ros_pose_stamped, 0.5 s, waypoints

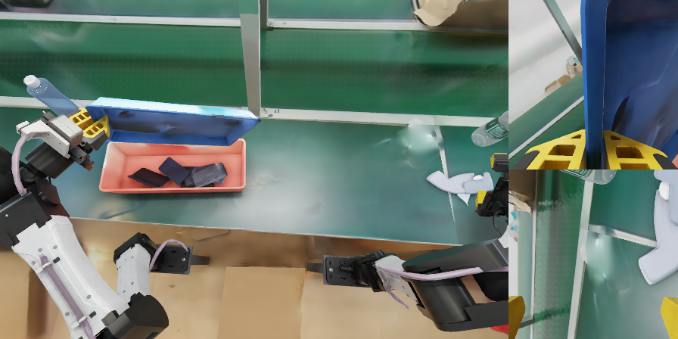R 244 -574 184, 77 -19 -60, -63 -14 -76, 93. L 247 314 378, 84 -53 -8, -51 -75 -42, 7. Camera 5 -7 800, 34 4 -94, 6 -100 -2
right_pose: {position: {x: 0.2439, y: -0.5736, z: 0.1839}, orientation: {x: -0.649, y: 0.618, z: -0.386, w: 0.220}}
right_gripper: {position: 0.0932}
left_pose: {position: {x: 0.2474, y: 0.3144, z: 0.3775}, orientation: {x: 0.646, y: -0.353, z: 0.676, w: 0.041}}
left_gripper: {position: 0.0074}

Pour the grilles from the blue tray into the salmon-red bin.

right_pose: {position: {x: 0.2441, y: -0.5733, z: 0.1838}, orientation: {x: -0.648, y: 0.618, z: -0.386, w: 0.221}}
right_gripper: {position: 0.0940}
left_pose: {position: {x: 0.2557, y: 0.3274, z: 0.3673}, orientation: {x: 0.666, y: -0.340, z: 0.664, w: -0.004}}
left_gripper: {position: 0.0000}
